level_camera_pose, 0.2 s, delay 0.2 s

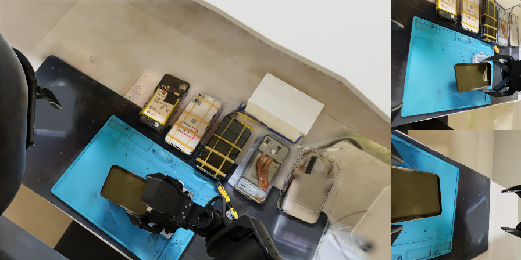R -120 812 141, -74 57 36, 44 1 90, 77. L -319 755 280, 62 71 -33, -47 0 -88, 89. Camera 872, 0 94 34, 100 0 0
R470703285426557536544501590077 L420689320562571467453500412089

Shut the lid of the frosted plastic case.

R460707291427558537546501589062 L420689320562571467453500412090
